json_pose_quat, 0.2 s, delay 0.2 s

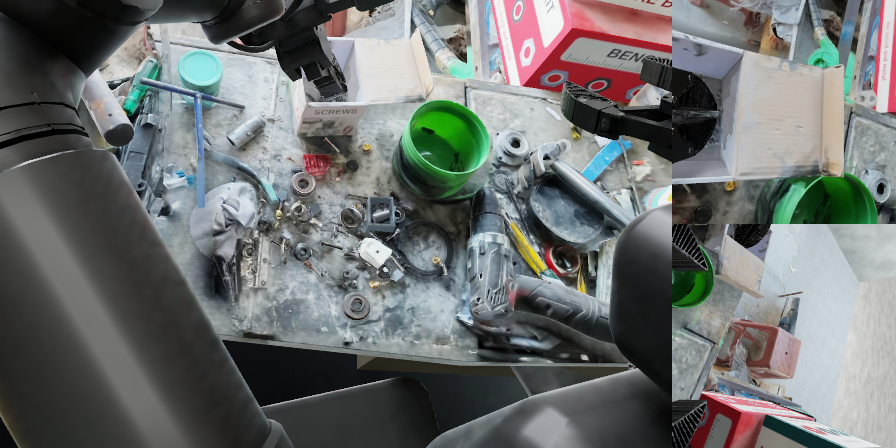R 371 -226 241, 81 11 -57, 15 -99 2, 105. L 522 6 52, 7 -51 -86, -100 -2 -7, 6. Camera 79 236 702, 33 -25 -91, -23 -96 18
{"right": {"position": [0.371, -0.226, 0.241], "rotation": [0.026, -0.883, -0.073, -0.463], "gripper": 0.105}, "left": {"position": [0.522, 0.006, 0.052], "rotation": [0.161, 0.680, -0.683, 0.212], "gripper": 0.006}}

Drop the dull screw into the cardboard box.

{"left": {"position": [0.525, 0.005, 0.055], "rotation": [0.160, 0.679, -0.683, 0.217], "gripper": 0.000}}
